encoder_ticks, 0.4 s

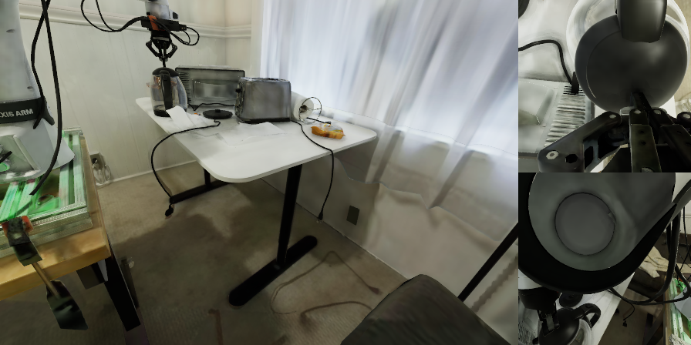R joints 30 15 14 -114 2 138 -28, 447 457 215, 2 18 -98, -95 31 3, 1. Camera 117 -644 273, 56 67 -49, 78 -62 5
2393,2224,2210,754,2067,3619,1732,1

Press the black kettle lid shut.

2406,2251,2203,747,2030,3660,1754,0
